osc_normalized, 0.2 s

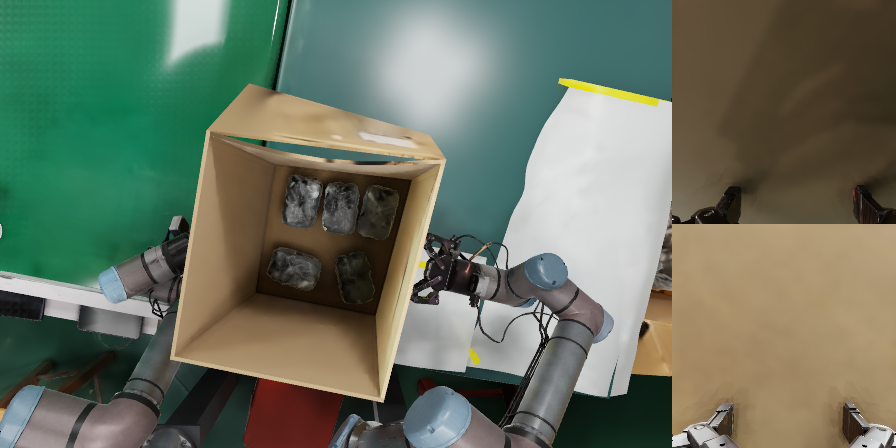R 546 -284 274, 24 94 24, 97 -25 0, 88. L 630 60 247, 44 -89 -12, -26 0 -97, 88. Camera 689 -168 1508, -5 2 -100, 0 -100 -2

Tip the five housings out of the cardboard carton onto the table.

[0.005, 0.007, -0.001, 0.000, 0.000, 0.000, -1.00, -0.002, -0.004, -0.001, 0.000, 0.000, 0.000, -1.00]
